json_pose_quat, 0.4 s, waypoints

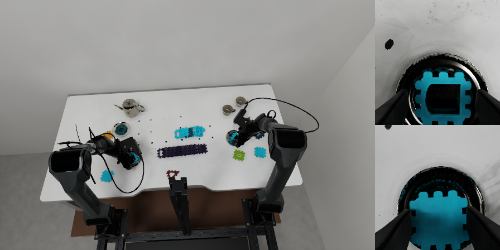R 350 -279 32, 24 33 -92, 78 -63 -2, 51. L 285 247 21, 13 -27 -95, -91 -43 -1, 67. Camera -161 -19 1024, 52 -1 -86, -7 -100 -2
{"right": {"position": [0.350, -0.279, 0.032], "rotation": [0.099, -0.884, -0.419, -0.181], "gripper": 0.051}, "left": {"position": [0.285, 0.247, 0.021], "rotation": [0.080, 0.834, -0.530, 0.131], "gripper": 0.067}}

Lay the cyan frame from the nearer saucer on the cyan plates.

{"right": {"position": [0.359, -0.279, 0.046], "rotation": [0.093, -0.881, -0.420, -0.196], "gripper": 0.044}, "left": {"position": [0.284, 0.248, 0.016], "rotation": [0.081, 0.832, -0.534, 0.126], "gripper": 0.068}}
